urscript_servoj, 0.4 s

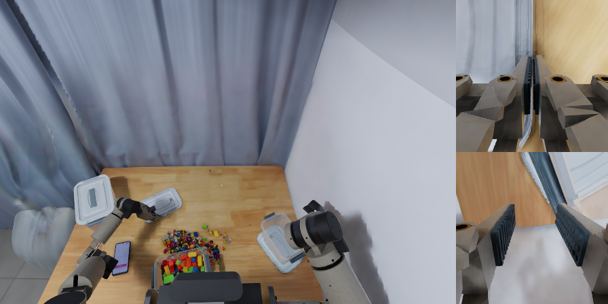R joints 33 116 47 100 -119 -60 37, 283 -446 176, -1 1 -100, 100 -1 -1, 36. L joints -132 -77 127 -62 -47 72 37, 581 352 24, 23 -36 -90, -86 -51 -1, 2. Camera -84 -34 1258, 70 -3 -71, -3 -100 2
servoj([0.5796, 2.0166, 0.8145, 1.7367, -2.0763, -1.0435, 0.6534]) # right
rq_move(134) # right
servoj([-2.2968, -1.3422, 2.2096, -1.0856, -0.8151, 1.2509, 0.6503]) # left
rq_move(250) # left

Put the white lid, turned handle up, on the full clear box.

servoj([0.5922, 2.0228, 0.8124, 1.7359, -2.0871, -1.0598, 0.6626]) # right
rq_move(136) # right
servoj([-2.2964, -1.3406, 2.2106, -1.0954, -0.8148, 1.2576, 0.6455]) # left
rq_move(255) # left
